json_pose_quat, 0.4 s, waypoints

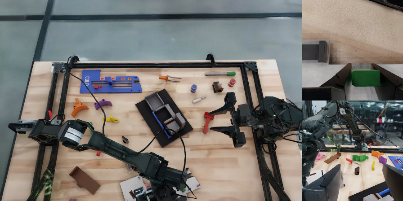R -9 -194 236, -6 100 -4, 100 6 1, 49. L -248 -20 32, -46 -16 -88, -36 93 1, 22. Camera -310 11 1041, 43 1 -90, 0 -100 -1
{"right": {"position": [-0.009, -0.194, 0.236], "rotation": [0.502, -0.491, -0.528, -0.478], "gripper": 0.049}, "left": {"position": [-0.248, -0.020, 0.032], "rotation": [0.247, 0.178, -0.952, 0.039], "gripper": 0.022}}

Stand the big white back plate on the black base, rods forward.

{"right": {"position": [-0.006, -0.171, 0.249], "rotation": [0.471, -0.547, -0.556, -0.412], "gripper": 0.024}, "left": {"position": [-0.235, -0.021, 0.063], "rotation": [0.215, 0.168, -0.960, 0.065], "gripper": 0.001}}
